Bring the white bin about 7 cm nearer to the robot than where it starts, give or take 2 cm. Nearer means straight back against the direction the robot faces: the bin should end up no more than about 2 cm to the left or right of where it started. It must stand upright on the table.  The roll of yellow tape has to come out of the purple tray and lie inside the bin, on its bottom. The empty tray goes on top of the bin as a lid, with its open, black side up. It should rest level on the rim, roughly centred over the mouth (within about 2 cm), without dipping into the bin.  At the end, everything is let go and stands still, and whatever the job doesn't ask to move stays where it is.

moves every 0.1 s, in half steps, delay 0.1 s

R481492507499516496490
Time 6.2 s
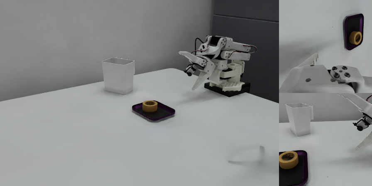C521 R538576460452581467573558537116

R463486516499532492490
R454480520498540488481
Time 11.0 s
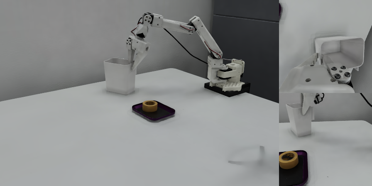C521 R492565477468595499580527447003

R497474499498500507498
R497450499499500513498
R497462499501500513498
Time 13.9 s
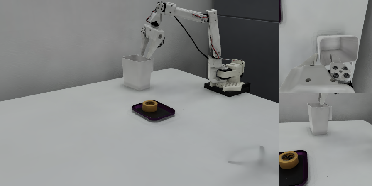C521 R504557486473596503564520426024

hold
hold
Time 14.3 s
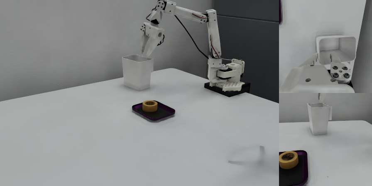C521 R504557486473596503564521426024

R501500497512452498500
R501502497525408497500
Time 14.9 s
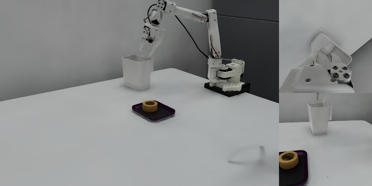C521 R505557485474597503596526505024

R502496478516432496500
R506492455503464497500
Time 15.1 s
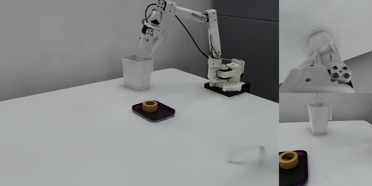C521 R505557485474597503590523537024

R507502444502468495500
R507516444502464493500
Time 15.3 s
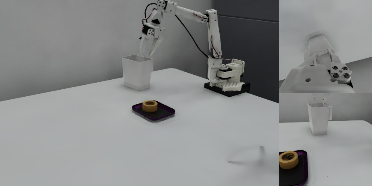C521 R505556480475597501585522547024

R507526446503464492500
R507532446503462490500
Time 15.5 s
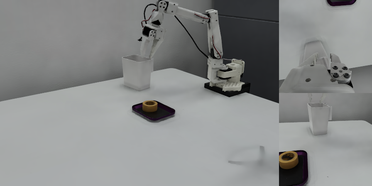C521 R506557474476597499579520558024

R507536446505462490500
R509536445505464490500
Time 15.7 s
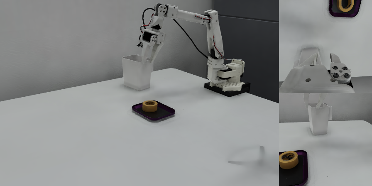C521 R506561469480598497572516568024

R507536446505464490500
R507536446505464492500
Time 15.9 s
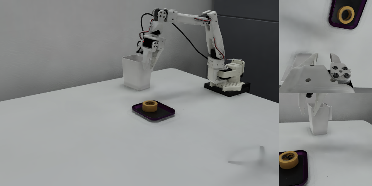C521 R507564463485599497563512576024

R506532448504466494500
R503524456503470497500
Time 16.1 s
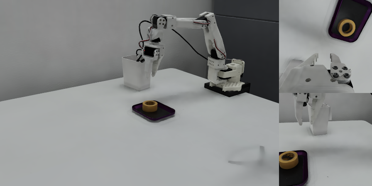C521 R509569458490599497554508584024

R501520463501476497500
R500510478500486500500
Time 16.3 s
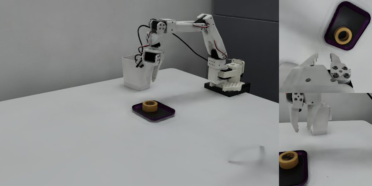C521 R509571454492600497546506588024

R502508482502488499500
R501508480501486497500
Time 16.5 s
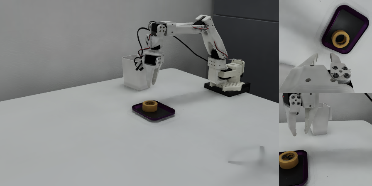C521 R509572452492600497543506590024

R501510480501486497500
R503508484502490499500
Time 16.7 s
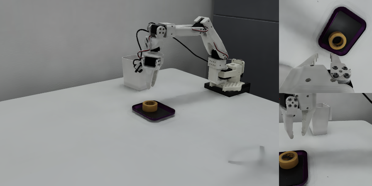C521 R509573450492600497539506592024

R503508486502490499500
R503506486502490499500
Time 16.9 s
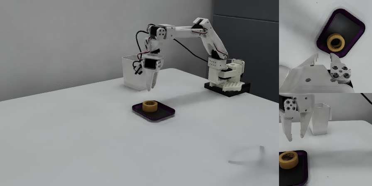C521 R509574448493600497537505593024

R503508486501490497500
R503508486501490497500
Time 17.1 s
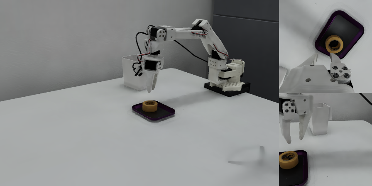C521 R509575447494600497535505594024

R503504490500492500500
R500500496
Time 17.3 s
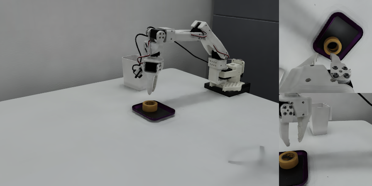C521 R509575446494600498533504594024

hold
hold
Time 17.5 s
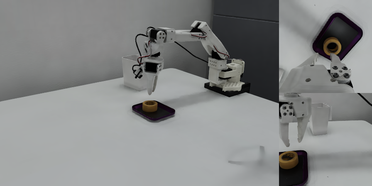C521 R509575446495600498532504595024

R501520497503496497500
R501538497503496492500
R502544499503498492500
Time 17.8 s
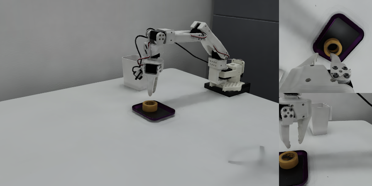C521 R510578446497600499532501595024

R499532498
R499518498500498500477
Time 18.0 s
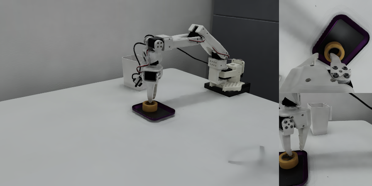C521 R509582446498600500531501595024

R502508499501498497477
R502504499501498497488
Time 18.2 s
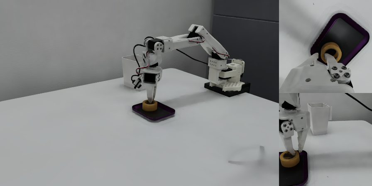C521 R509583446498600500531501595010

R503504501501498497493
R503504501501500497493
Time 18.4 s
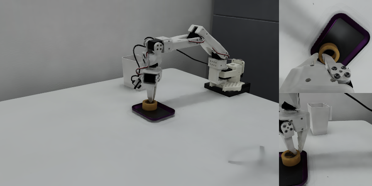C521 R509583445498600500531501595008

R502504499501498497493
R502480499500498500493
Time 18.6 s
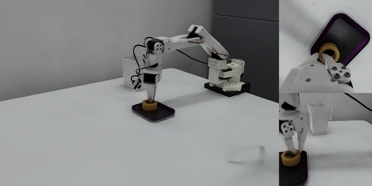C521 R509583445498600500531501595008

R502458499499500503493
R497442497493500511493
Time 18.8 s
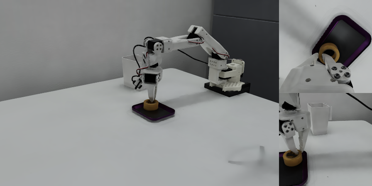C521 R510582446501600501531499595008

R492436495490500519493
R496460500493500511493
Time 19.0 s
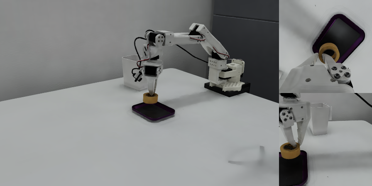C521 R509576445495600498531504595008

R503488501
R503496501
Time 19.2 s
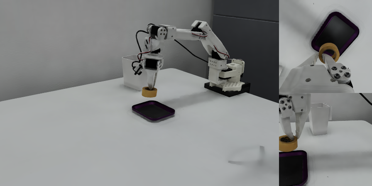C521 R509573445492600496530506595008

R500494500
R498494501
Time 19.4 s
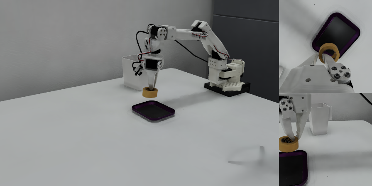C521 R509573445493600497530505595008

R500494500
R500494500
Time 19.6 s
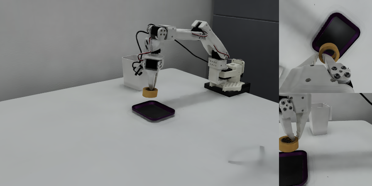C521 R509573445492600496530506595008

hold
hold
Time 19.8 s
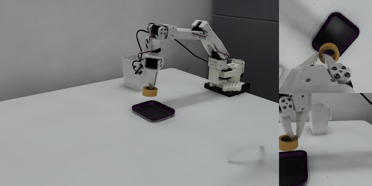C521 R509572445492600496530506595008

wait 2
R497480508498486507493
R496460512497474514493
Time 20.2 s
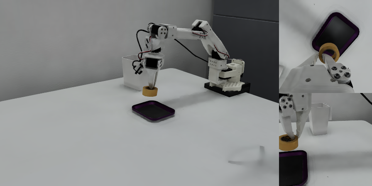C521 R509572445491600496527506596008

R491452516494472519493
R493456520496472519493
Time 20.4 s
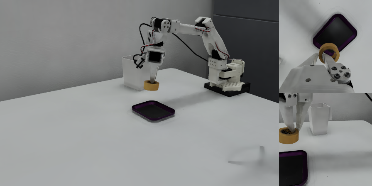C521 R510567446487599494515508599008

R490456525499472520493
R487460528501472519493
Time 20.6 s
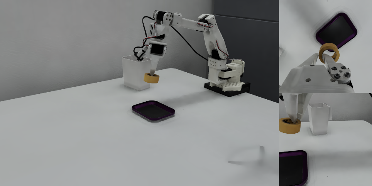C521 R509562448482598491502509600008

R487464535503474518493
R487466539505474519493
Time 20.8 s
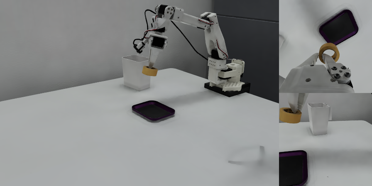C521 R508558451476596490490508599008

R485472551509474518493
R486476559514474514493
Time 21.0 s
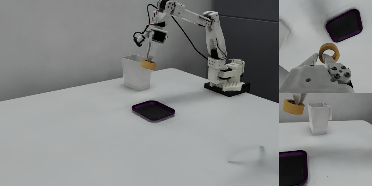C521 R507555456471595490478504598008

R484486566517478511493
R481492569517480511493
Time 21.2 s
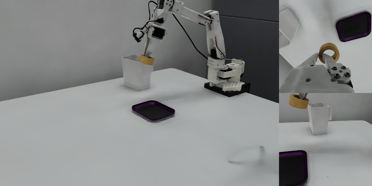C521 R505553462467594492468497595008

R486494552512488508493
R488498552512488504493
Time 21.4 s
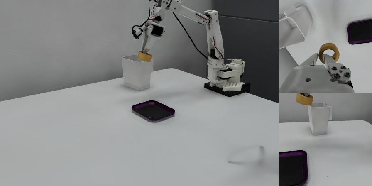C521 R504553468465594495461491592008

R484498566517480504493
R485500557514488503493
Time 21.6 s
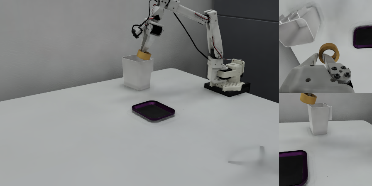C521 R503552474465593498455485588008

R485502555514486503493
R484504566518480502493
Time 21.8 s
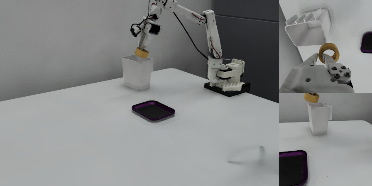C521 R502552480463593501450479584008

R489504551513490501493
R492524535508490493493
